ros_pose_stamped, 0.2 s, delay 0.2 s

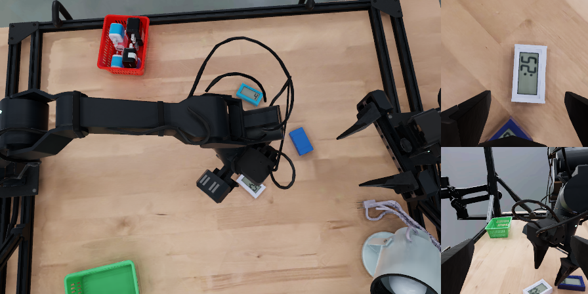R -59 -226 220, -25 97 2, 96 26 -8, 80. L -45 -58 53, -31 -27 -91, -71 70 3, 59. Camera -129 1 722, 21 -2 -98, -8 -100 0
right_pose: {position: {x: -0.0586, y: -0.2256, z: 0.2198}, orientation: {x: -0.449, y: -0.537, z: -0.413, w: 0.583}}
right_gripper: {position: 0.0798}
left_pose: {position: {x: -0.0450, y: -0.0576, z: 0.0528}, orientation: {x: 0.381, y: -0.901, z: 0.066, w: 0.199}}
left_gripper: {position: 0.0593}

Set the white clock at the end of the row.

right_pose: {position: {x: -0.0584, y: -0.2256, z: 0.2199}, orientation: {x: -0.450, y: -0.537, z: -0.413, w: 0.582}}
left_pose: {position: {x: -0.0500, y: -0.0586, z: 0.0547}, orientation: {x: 0.360, y: -0.908, z: 0.070, w: 0.204}}
